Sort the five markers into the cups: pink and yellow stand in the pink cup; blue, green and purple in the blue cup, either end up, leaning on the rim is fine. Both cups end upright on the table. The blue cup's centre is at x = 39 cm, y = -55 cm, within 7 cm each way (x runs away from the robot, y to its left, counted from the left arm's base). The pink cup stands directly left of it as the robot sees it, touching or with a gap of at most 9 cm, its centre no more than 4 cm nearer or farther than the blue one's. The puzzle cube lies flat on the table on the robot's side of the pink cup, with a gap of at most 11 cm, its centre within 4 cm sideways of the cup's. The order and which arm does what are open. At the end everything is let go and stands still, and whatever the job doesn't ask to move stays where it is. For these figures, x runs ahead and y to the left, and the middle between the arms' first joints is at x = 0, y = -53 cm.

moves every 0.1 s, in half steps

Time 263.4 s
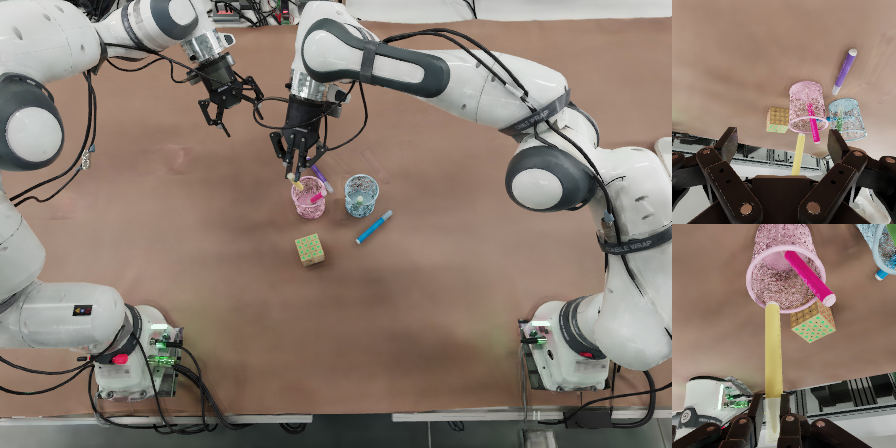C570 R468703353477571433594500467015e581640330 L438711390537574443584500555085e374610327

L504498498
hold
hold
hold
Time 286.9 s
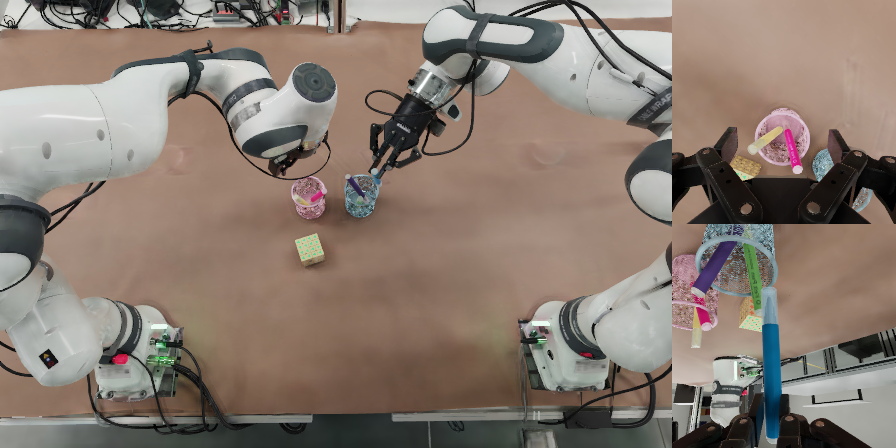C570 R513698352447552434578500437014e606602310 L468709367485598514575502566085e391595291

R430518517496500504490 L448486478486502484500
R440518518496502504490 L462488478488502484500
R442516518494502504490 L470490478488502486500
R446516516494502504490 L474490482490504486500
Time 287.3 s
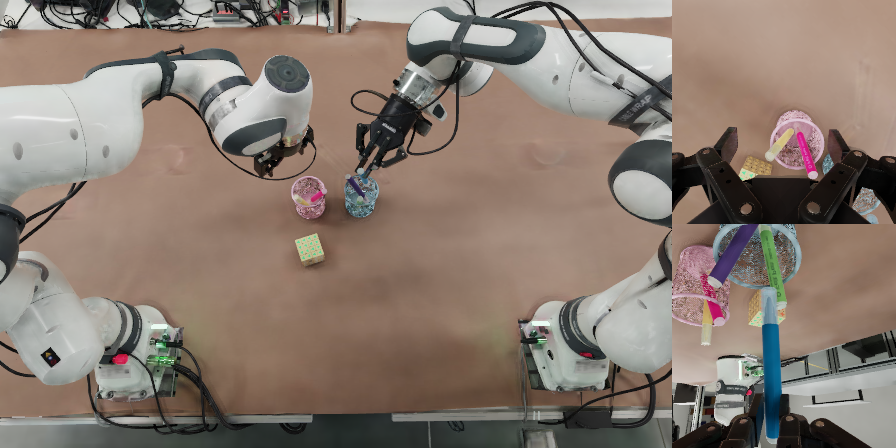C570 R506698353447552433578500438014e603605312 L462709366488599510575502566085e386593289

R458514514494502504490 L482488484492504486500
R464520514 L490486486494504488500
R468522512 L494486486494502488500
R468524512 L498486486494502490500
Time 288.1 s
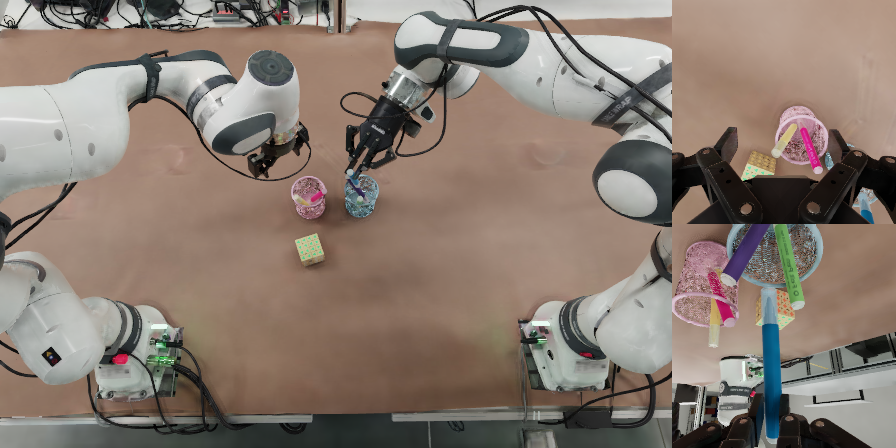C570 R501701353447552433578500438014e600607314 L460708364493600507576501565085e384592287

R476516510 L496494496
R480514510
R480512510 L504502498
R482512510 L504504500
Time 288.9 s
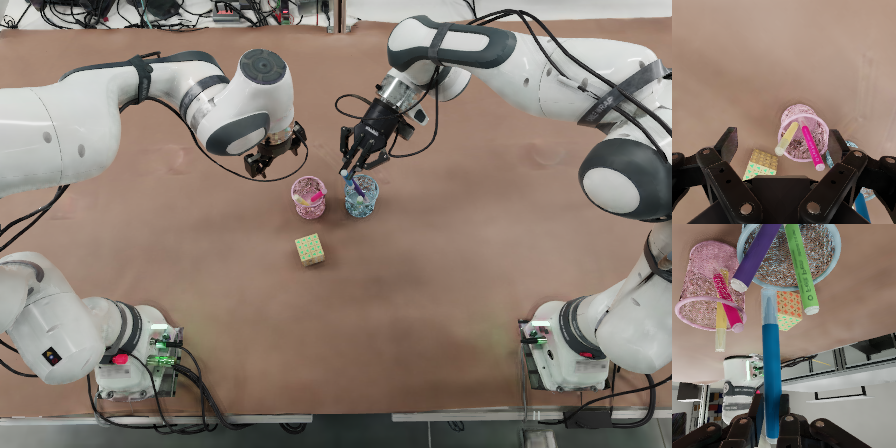C570 R498704355445550433577499437014e598610317 L459707364494600507576500565085e382591286

R504494500 L506504502
R506492498 L506504502
R506492496 L506504502
R506494494 L506504502
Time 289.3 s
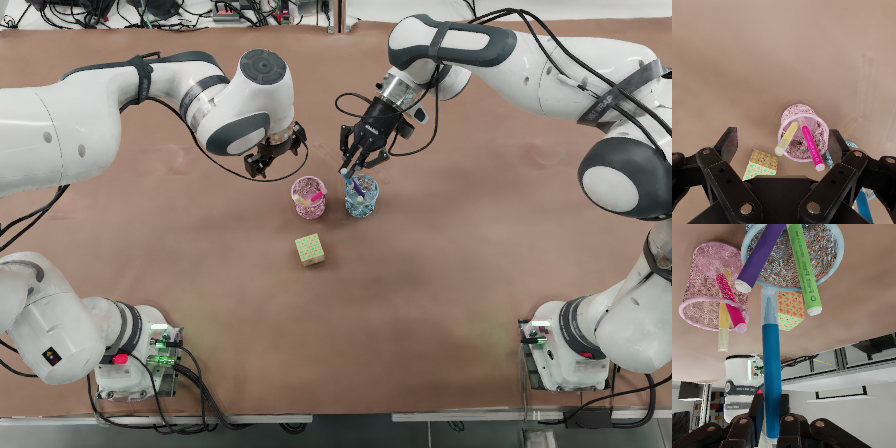C570 R498704356445550433577500436014e598611317 L460707364494600507576500565085e382591286

R504494494 L506504502
R504494494 L504502502
R504494494 L504500502
R504496496 L504498502
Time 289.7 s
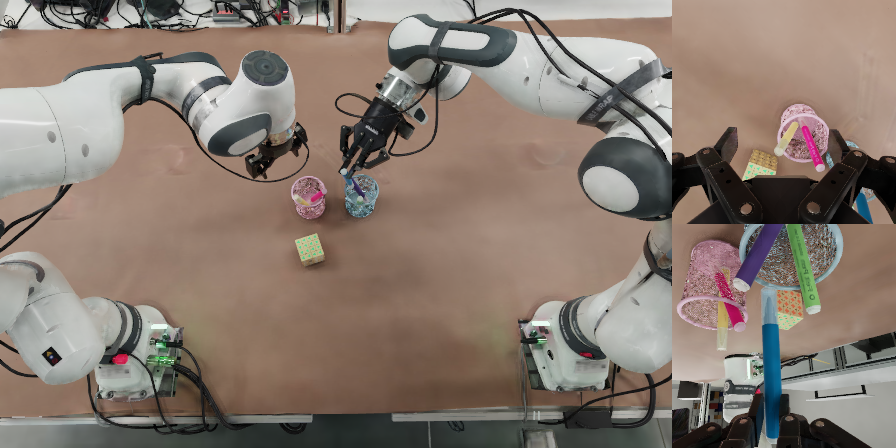C570 R498704355445550433577500437014e598611317 L460708364494600506576500565085e382591286

R504496496 L502496502
R504498498
R504498498
R504500498
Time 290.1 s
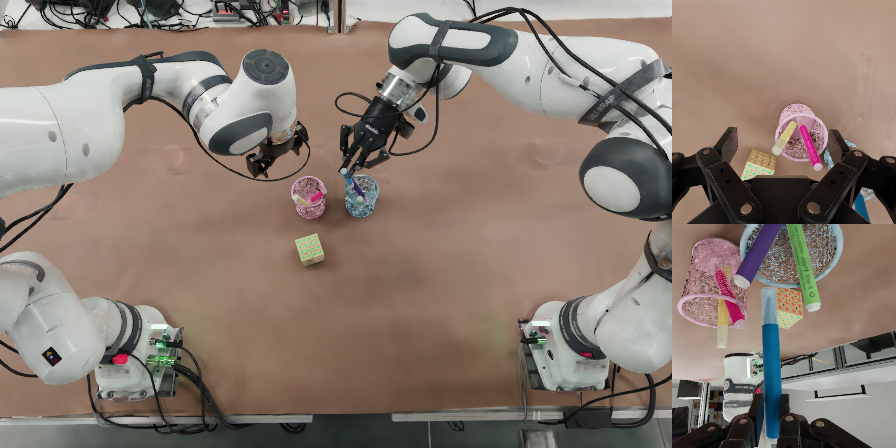C570 R498703355445550433578500437014e598610317 L461707364495600507576500565085e383591286

R504502496
R504502496 L496500498
R504502498
R504502498 L496500498
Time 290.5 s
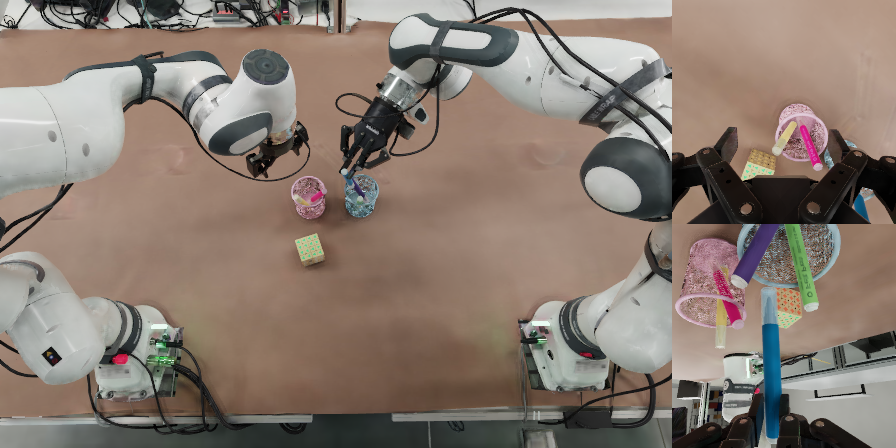C570 R498703355445549433577500437014e598610317 L461707364494600507576500565085e383591286

hold
hold
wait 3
R516504500498500502490
R532504498494500506490
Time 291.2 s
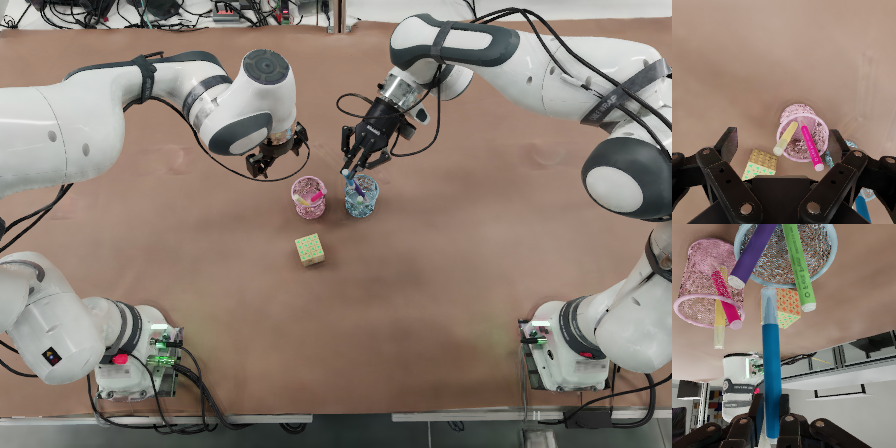C570 R499703354445549432577499437014e599610317 L460708364494600506576500565085e383591286

R554504492486500512490
R572502489480500518490
R558522494482500516490
R540544502488502512490
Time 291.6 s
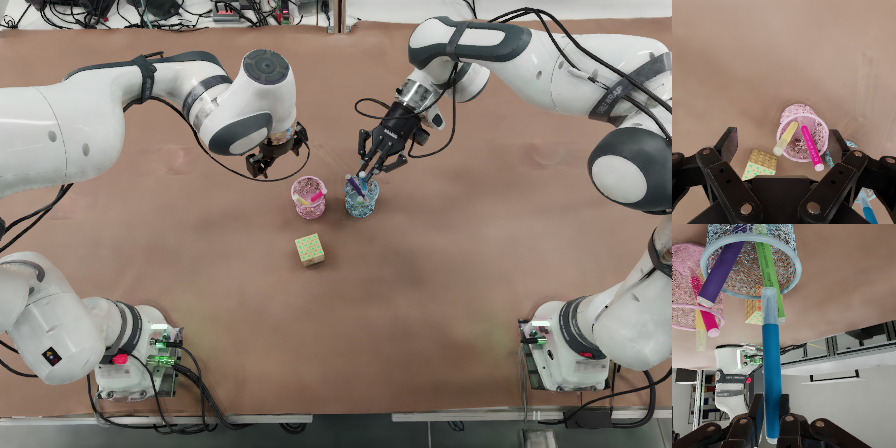C570 R509705353443541429578499437014e602610319 L460708364494600506576500565085e383591286

R516566506492502508490
R498584506494500504490
R490592508
R488596514
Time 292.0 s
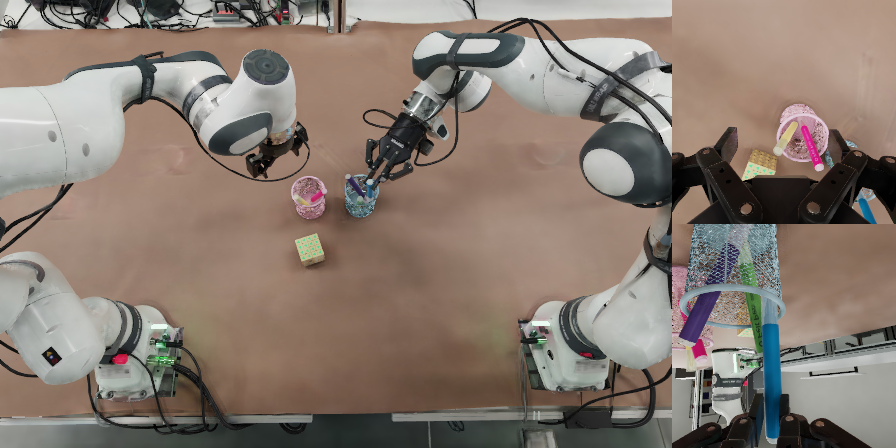C570 R513714352443538428578499437014e601613322 L460708364494600506576500565085e383591286

R486588520
R484576524
R484562524
R484552522
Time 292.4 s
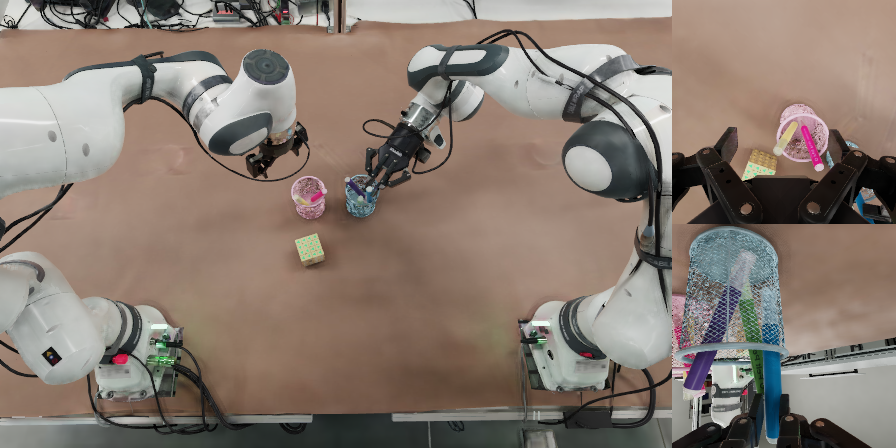C570 R513724353443538427578498438014e599617326 L460708364494600506576500565085e383591286

R484536520502502502517
R482526520502502502517
R482518518502502502517
R482516518500502502510
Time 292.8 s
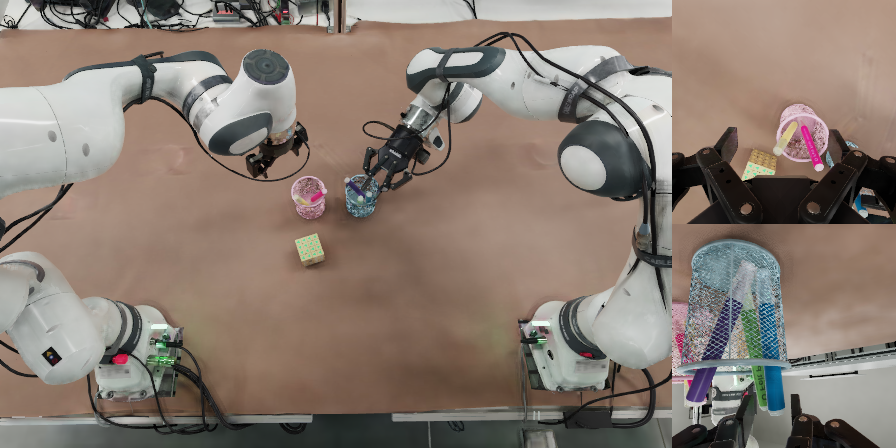C570 R513726353443538428578499437031e598619327 L460708364494600506576500565085e383591286

R482516516
R484516516
R486516514
R488514510
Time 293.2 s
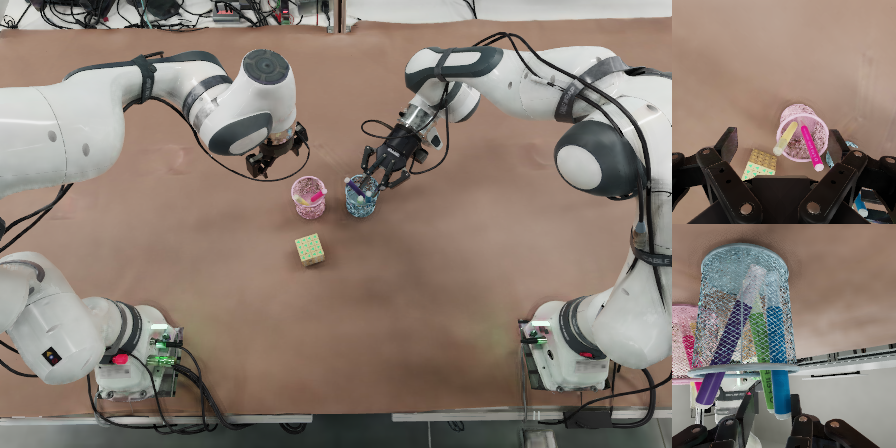C570 R512727355442538428577499437031e598620328 L460708364494600506576500565085e383591286

R492510506
R496504502
hold
R502494498
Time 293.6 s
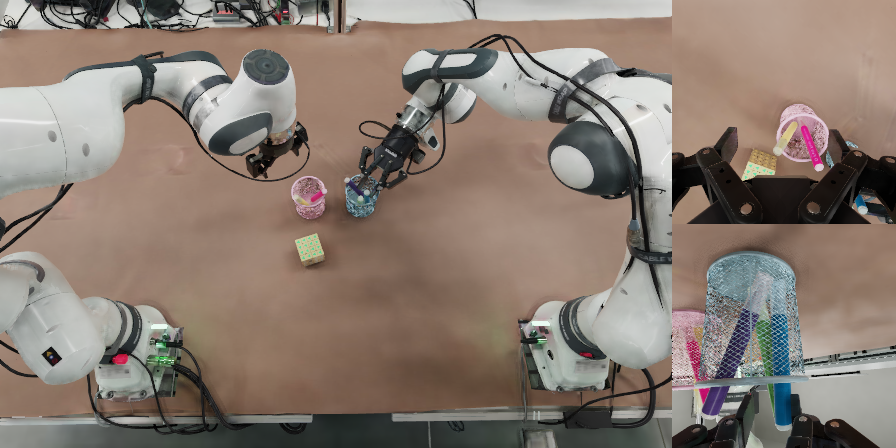C570 R511729356442537428578499437031e597622329 L460708364494600506576500565085e383591286

R502494498
R504480496
R504466496
R508438494
R510412492502500498500
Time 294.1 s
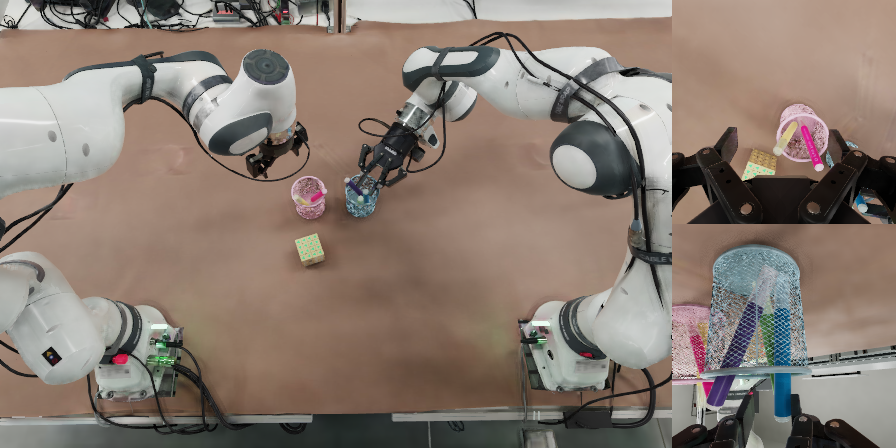C570 R510726357441538428578501437031e598620328 L460708364494600506576500565085e383591286

R526390490508500492540
R542378486514500484540
R562396480516500478540
R578424477516498476540
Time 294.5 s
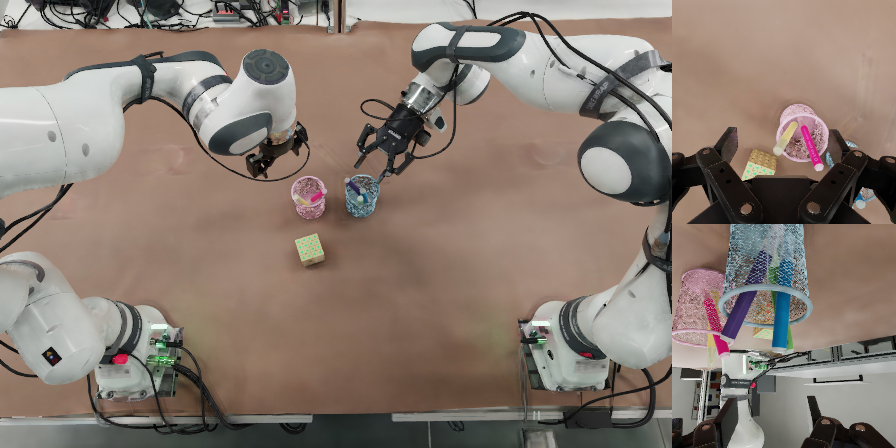C570 R511712358441541431577503437058e601613323 L460708364494600506576500565085e383591286

R570460477512498478527
R554490476508500482514
R538508478504500486500
R530516480502498486500
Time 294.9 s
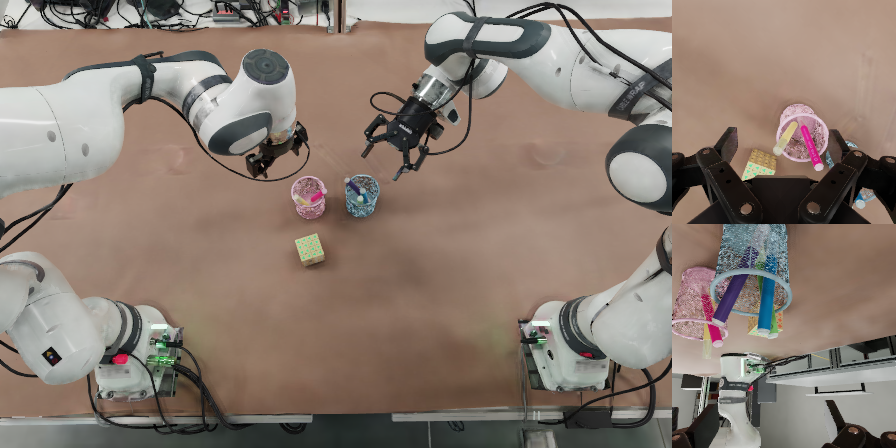C570 R516705357442547433577503436084e606606316 L460707364494600506576500565085e383591286

R526514484502498488500
R524508486502496488500
R520504488502498490500
R514498492502498492500
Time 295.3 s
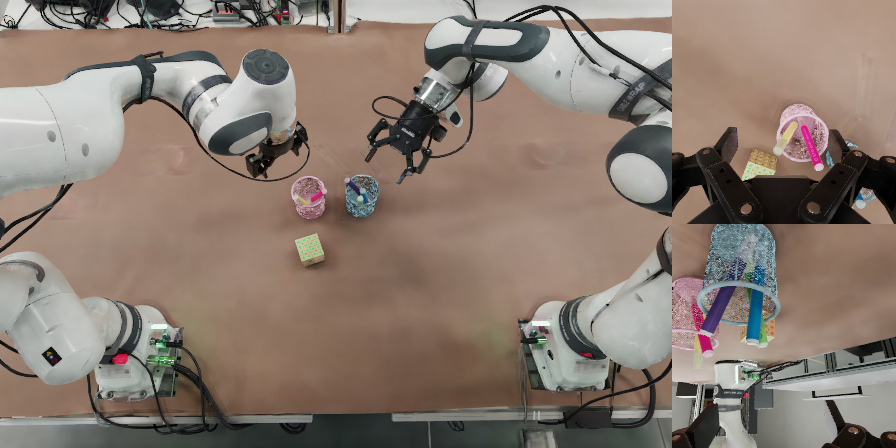C570 R519707356445549433578500437084e606606316 L460707364494600506576500565085e383591286

R508494494
R504496496
hold
hold
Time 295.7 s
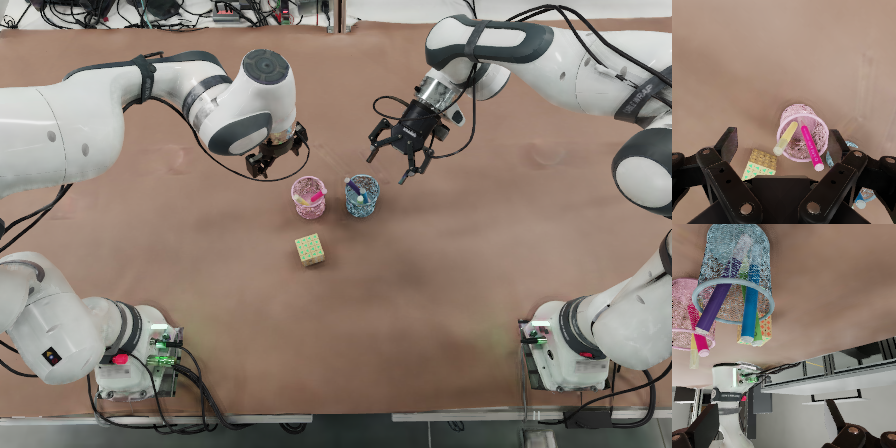C570 R519706355446551433578500437084e606605314 L460708364494600506576500565085e383591286

R500504502
R498504502
R498502502
R498502502
R498502502
R498502502
R498502502
R498502502
R498502502
R498502502
R498502502
R498502502
R498502502
R498502502
R498502504
R498500504
R498500504
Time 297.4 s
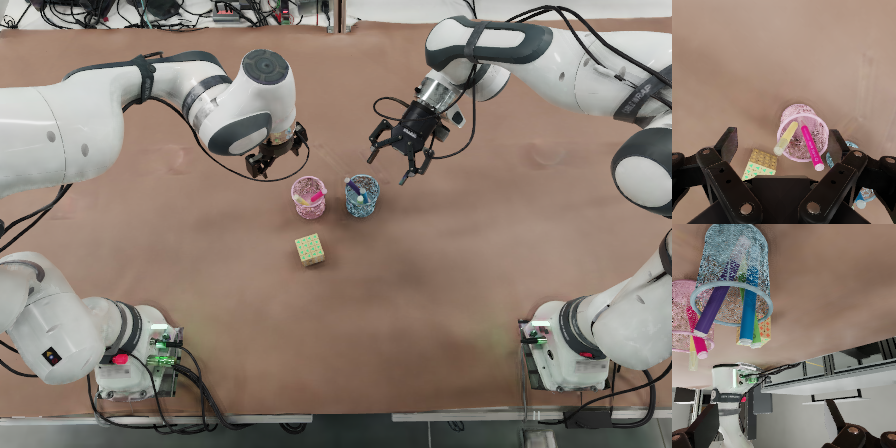C570 R520707355446551433578499437084e606605314 L460707364494600506576500565085e383591286

R498498504
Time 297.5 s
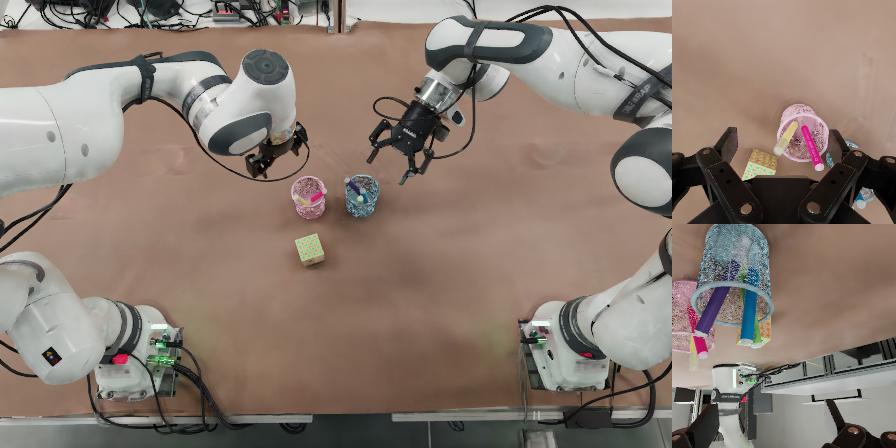C570 R520707355446551433578499437084e606605315 L460707364494600506576500565085e383591286

done
